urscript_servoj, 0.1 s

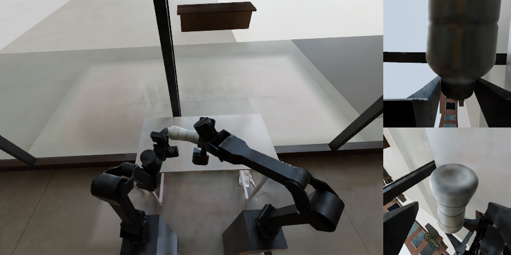R joints 43 82 62 -23 14 133, 323 2 252, 69 32 -65, -72 22 -65, 86. L joints -16 99 19 85 -1 91, 387 144 223, 96 -26 9, 9 -2 -100, 34. Camera -95 23 845, 63 0 -78, -4 -100 -3
servoj([0.7571, 1.4235, 1.0905, -0.4063, 0.2389, 2.3151]) # right
rq_move(0) # right
servoj([-0.2797, 1.7277, 0.3265, 1.4916, -0.0165, 1.5815]) # left
rq_move(153) # left

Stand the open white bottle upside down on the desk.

servoj([0.7491, 1.4492, 1.0841, -0.3651, 0.2385, 2.3058]) # right
rq_move(184) # left
